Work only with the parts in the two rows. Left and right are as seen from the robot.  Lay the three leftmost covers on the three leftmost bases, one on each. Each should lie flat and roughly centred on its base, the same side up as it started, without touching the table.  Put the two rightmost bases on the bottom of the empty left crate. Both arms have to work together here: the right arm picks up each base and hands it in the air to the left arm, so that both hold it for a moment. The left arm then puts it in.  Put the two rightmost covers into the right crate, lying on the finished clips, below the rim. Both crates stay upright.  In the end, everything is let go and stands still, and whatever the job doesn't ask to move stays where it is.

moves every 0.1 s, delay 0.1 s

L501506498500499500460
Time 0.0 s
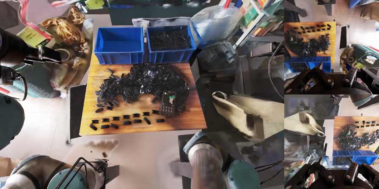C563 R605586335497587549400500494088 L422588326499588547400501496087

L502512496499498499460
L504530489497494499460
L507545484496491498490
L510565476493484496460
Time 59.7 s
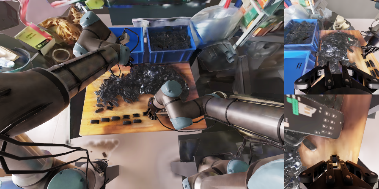C563 R513689316473596498506500400018 L489652378553585501503499400038

R483431522500502517490 L506504382
R479432528500502517490 L506504389
R477436530500501516490 L505504396
R480449526500501512490 L505504411
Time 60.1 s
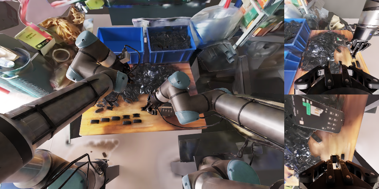C563 R509674319462592498505500400018 L491653350553585501503499400038

R484460521500501509490 L504503424
R490473515500501506490 L503502443
R494483510500501503490 L502501458
R497490506 L501501474
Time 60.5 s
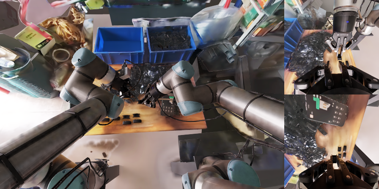C563 R505665325454589498504500400018 L492654331553585501503499400038

R499494504 L501500485
R500496502 L501499492
R500497502 L501499496
R500498501 L501499498
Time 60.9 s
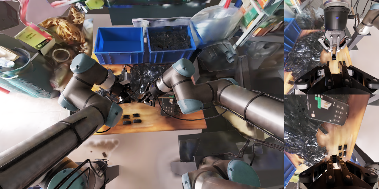C563 R505663325454589498504500400018 L492655326553585501503499400038

hold
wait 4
L504506501501499500500
L508513501
L512519500
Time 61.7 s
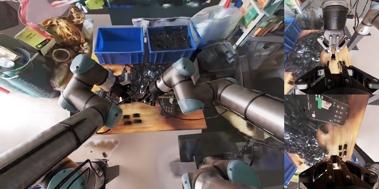C563 R505662326453589498503500400018 L493654326553585501503500400038

L514524500
L514524499
L513522500
L509516499500500500462
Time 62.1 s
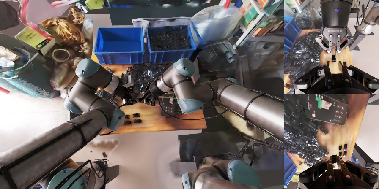C563 R505662326453588499503500400018 L496659326553585502504500400038

L506511500500500500462
L503507499500500500462
L502505500
L501503499499500500473
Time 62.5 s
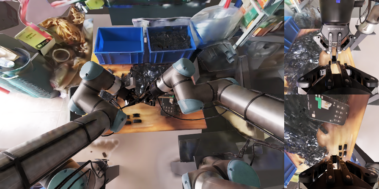C563 R505663326454589498504500400018 L498662326553585503504501400022

L500502500499500500482
L500502500499500500482
L500501500500500500482
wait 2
R499499500500500501517
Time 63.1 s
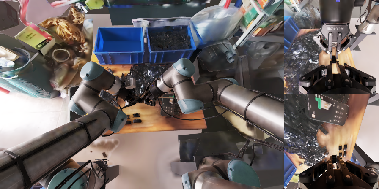C563 R505663326454589498504500400018 L498662326553585502504500400018

R499498500500500501517
R500498500500500501517
R500498500500500501517
R503493500500499500516
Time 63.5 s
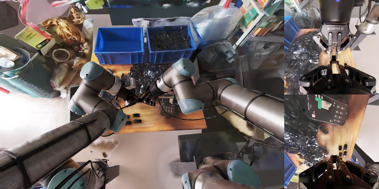C563 R505663326453588498504500400025 L498662326553585503504501400018

R506487501
R513478501 L494499501
R519470502 L489497502
R532464502 L485495516
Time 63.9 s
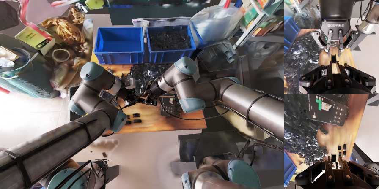C563 R506660325453588498504500400035 L498662326553585503504501400018

R543460502 L483492529
R546460502 L482488554
R547463502 L480486573
R539470501 L478484590
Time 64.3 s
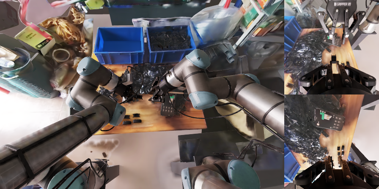C563 R515652326454589498504500400035 L494661332553585503504501400018

R530476501 L477483601
R520484501 L475482607
R512490501 L475482611
R506494501 L474482612
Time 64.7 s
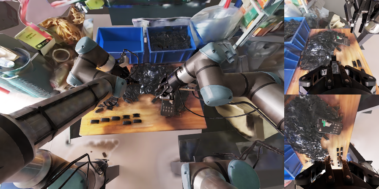C563 R523646326454589498504500400035 L489657355553585503504501400018

R503496501 L474482613
R501498501 L473484613
L473485613
L472489613
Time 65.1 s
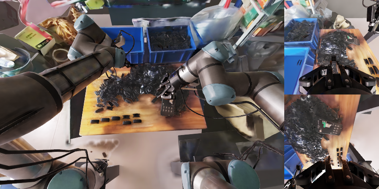C563 R524645326453588498504500400035 L483652382553585503504501400018

L471491613
L470495613
L470497613
L471507606
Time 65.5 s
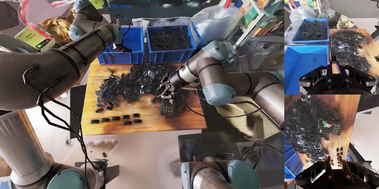C563 R524645327453588498504500400035 L476650409553585503504501400018

L473516598
L477535579
L482552562
L487567541
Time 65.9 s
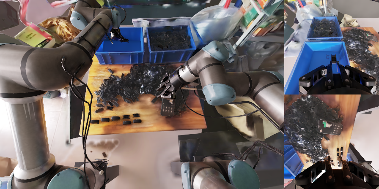C563 R524645327453588498504500400035 L470653433553585503504501400018

L492578525
L495579514
L497577507
L498567502
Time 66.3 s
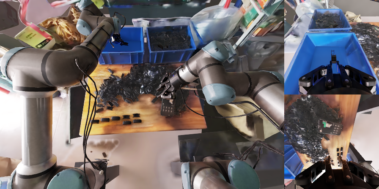C563 R524645327453588498504500400035 L468670441553585503504501400018

L498557500
L498543500
L498532500
L498521500499500500520
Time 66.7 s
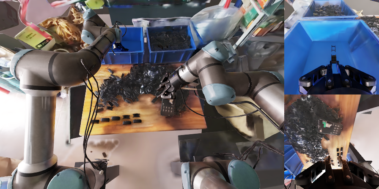C563 R524645327453588498504500400035 L467684442553585503504501400018

L499513500499500500520
L499508500499500500520
L499504500500500500520
L499502500500500500516
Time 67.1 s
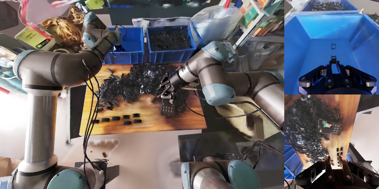C563 R524645326453588498504500400035 L467687441553585502504500400029

hold
hold
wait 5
L500494500
L500489500
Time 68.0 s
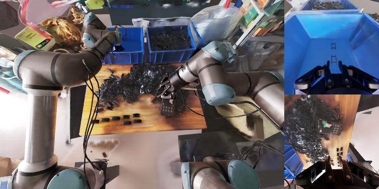C563 R524645326453588498504500400035 L467688441553585502504500400038

L500475500
L500462500
L500439501
L500423501
L500413501
